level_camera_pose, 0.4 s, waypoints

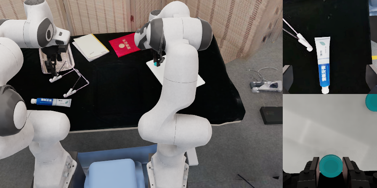R 87 1128 1098, 3 100 -2, 45 -3 -89, 27. L -369 889 833, 0 100 -2, -5 -2 -100, 85. Camera 1190, 0 79 61, 100 0 0
R522782524503600498545497411027 L408722458500600498495498400085

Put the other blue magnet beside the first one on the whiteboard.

R546784523500600500546500411000
